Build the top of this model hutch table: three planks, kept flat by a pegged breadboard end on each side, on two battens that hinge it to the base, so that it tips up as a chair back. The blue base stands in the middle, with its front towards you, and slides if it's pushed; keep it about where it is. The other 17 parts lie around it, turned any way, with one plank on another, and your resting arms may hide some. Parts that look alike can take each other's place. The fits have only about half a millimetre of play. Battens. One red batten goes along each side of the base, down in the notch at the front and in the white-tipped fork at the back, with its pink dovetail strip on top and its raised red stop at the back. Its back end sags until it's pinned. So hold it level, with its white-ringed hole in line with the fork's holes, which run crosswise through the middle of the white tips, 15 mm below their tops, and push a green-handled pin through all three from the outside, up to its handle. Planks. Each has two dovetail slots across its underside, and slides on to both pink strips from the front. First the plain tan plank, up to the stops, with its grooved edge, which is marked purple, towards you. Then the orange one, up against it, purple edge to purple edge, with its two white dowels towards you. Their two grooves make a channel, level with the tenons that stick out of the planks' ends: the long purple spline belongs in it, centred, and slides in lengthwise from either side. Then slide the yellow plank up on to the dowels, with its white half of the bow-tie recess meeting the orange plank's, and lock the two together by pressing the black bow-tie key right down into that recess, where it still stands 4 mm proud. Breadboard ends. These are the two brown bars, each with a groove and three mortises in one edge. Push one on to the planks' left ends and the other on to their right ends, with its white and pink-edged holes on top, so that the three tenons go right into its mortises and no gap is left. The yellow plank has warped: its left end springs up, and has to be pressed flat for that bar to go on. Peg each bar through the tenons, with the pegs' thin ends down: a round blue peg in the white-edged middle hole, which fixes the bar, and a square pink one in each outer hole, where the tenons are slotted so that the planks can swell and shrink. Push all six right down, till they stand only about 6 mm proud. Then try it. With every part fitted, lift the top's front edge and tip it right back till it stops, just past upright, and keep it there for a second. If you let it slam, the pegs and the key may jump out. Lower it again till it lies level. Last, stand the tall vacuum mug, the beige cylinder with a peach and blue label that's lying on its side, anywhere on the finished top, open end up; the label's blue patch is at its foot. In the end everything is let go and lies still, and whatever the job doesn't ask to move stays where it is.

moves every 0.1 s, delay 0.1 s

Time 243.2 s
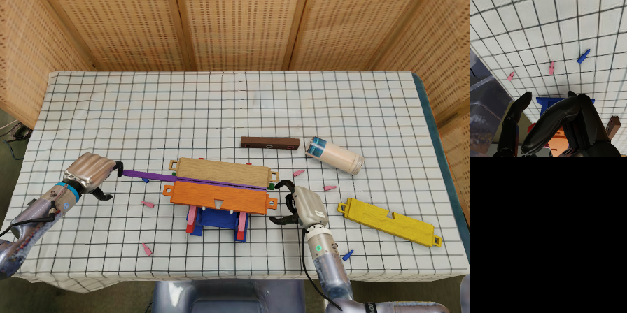C568 R526683292411541518522504598079e595616234 L419677303537591481523511597054e406566254

L513500497
L512500498
L514500497
L509500498
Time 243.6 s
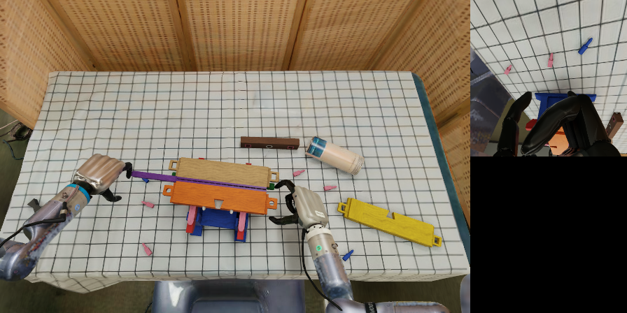C568 R526683292411541518522504598079e595616234 L426677302538590480524511596054e409566256

L505500499
L505500500
L506500499
L505500500
